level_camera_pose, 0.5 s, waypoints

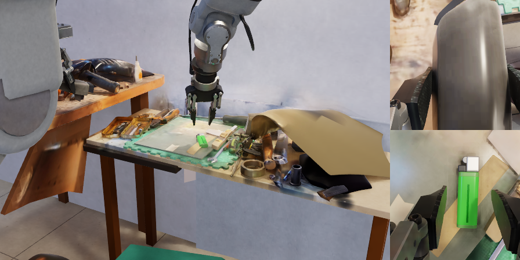R 17 406 1073, -5 94 34, 99 0 14, 40. L -320 297 1023, 19 93 30, 83 0 -56, 54. Camera 474, 0 37 93, 100 0 0
R504601518495594534599500514040 L420574506519593530583500444054

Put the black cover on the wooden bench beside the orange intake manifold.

R504608518495594534599500514040 L407580506520594529583500444043
